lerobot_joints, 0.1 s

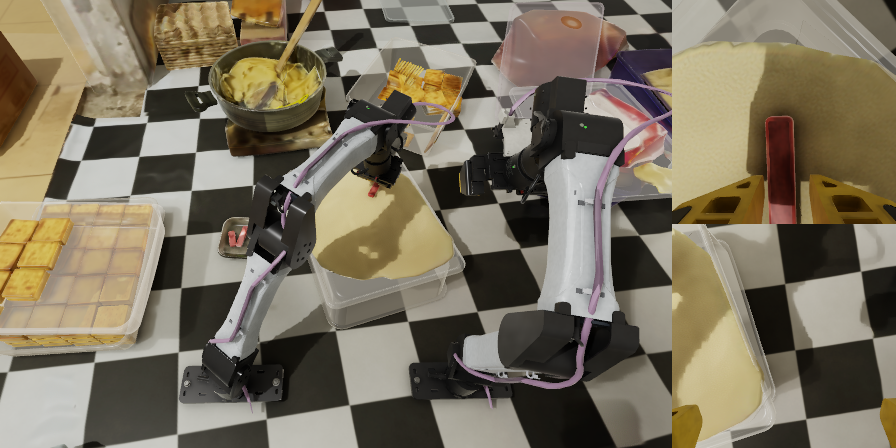R joints -12 77 96 -83 -5 -11, 276 -270 307, 46 0 -89, 1 -100 1, 94. L joints -38 131 132 -72 -3 -10, 413 -82 160, 29 -16 -94, -46 -89 1, 23. Camera -171 39 842, 56 -2 -83, -2 -100 2
{"right_j1.pos": -11.6, "right_j2.pos": 77.1, "right_j3.pos": 96.3, "right_j4.pos": -82.6, "right_j5.pos": -5.2, "right_j6.pos": -11.2, "right_grip.pos": 100, "left_j1.pos": -38.1, "left_j2.pos": 131.4, "left_j3.pos": 132.2, "left_j4.pos": -71.6, "left_j5.pos": -2.8, "left_j6.pos": -10.0, "left_grip.pos": 24}

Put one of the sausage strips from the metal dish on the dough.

{"right_j1.pos": -11.6, "right_j2.pos": 77.1, "right_j3.pos": 96.3, "right_j4.pos": -82.6, "right_j5.pos": -5.2, "right_j6.pos": -11.2, "right_grip.pos": 100, "left_j1.pos": -38.4, "left_j2.pos": 133.2, "left_j3.pos": 132.3, "left_j4.pos": -71.2, "left_j5.pos": -3.6, "left_j6.pos": -10.4, "left_grip.pos": 23}
